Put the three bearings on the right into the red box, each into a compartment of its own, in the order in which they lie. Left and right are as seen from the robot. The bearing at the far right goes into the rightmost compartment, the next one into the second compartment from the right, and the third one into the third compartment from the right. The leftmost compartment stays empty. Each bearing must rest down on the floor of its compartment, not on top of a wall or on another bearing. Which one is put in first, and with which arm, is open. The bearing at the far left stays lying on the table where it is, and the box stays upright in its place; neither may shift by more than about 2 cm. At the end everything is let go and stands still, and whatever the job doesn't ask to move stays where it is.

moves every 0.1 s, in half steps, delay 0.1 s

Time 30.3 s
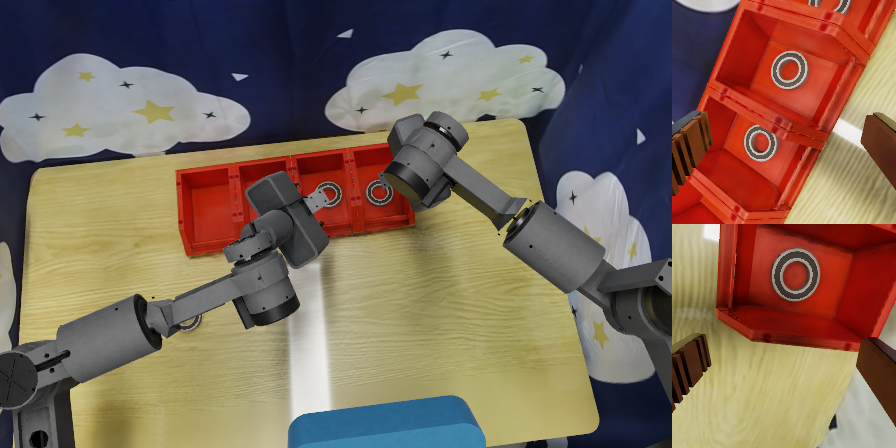C569 R532727357495597522468477592068 L489720342519584550553534422068

hold
hold
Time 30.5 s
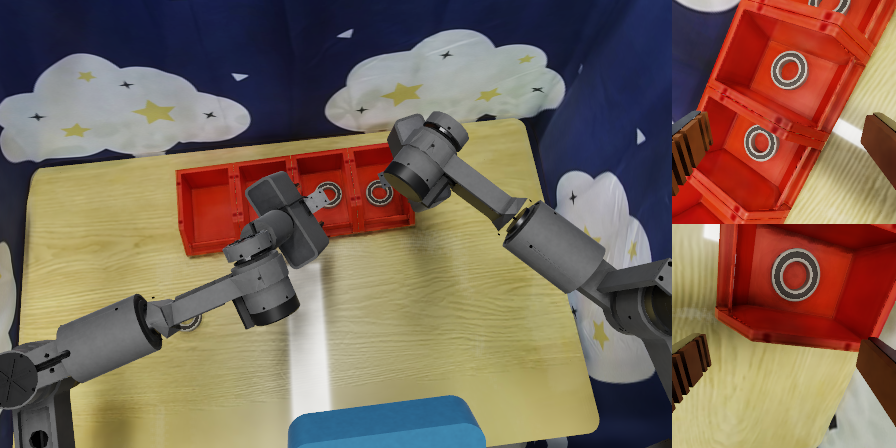C569 R532727357495597522468477592068 L489721342519584550553534422068

hold
hold
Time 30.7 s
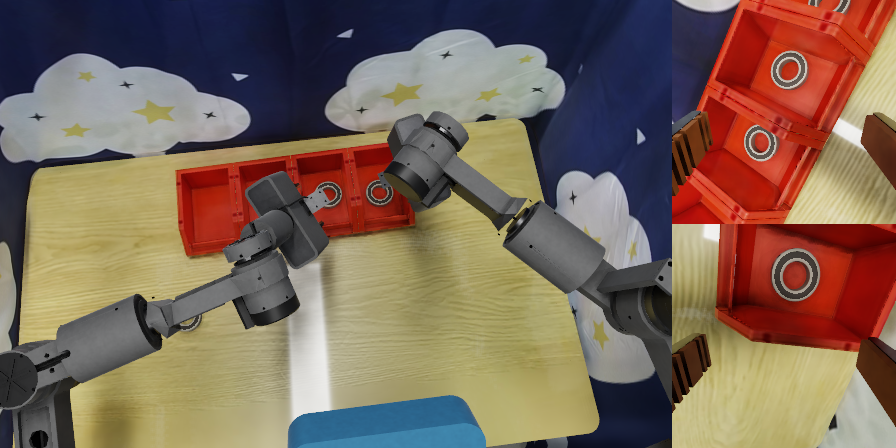C569 R532727357495597522468477592068 L489721342519584550553534422068

hold
hold
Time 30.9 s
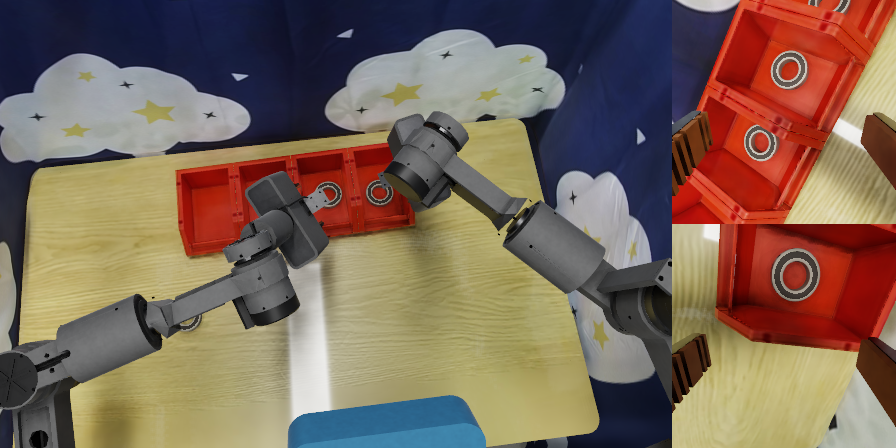C569 R532727357495597522468477592068 L489721342519584550553534422068

hold
hold
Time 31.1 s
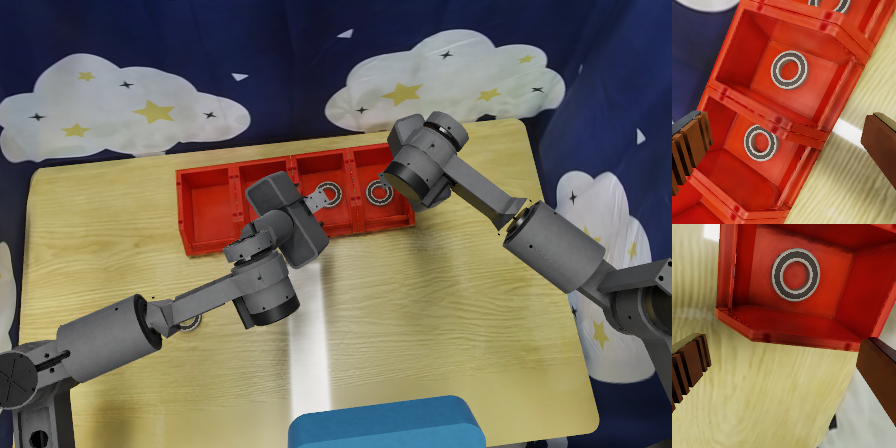C569 R532727357495597522468477592068 L489721342519584550553534422068

hold
hold
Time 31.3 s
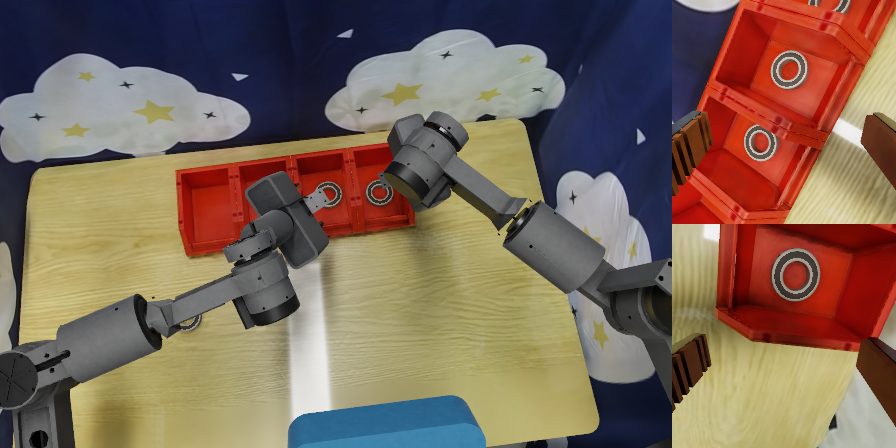C569 R532727357495597522468477592068 L489721342519584550553534422068

done
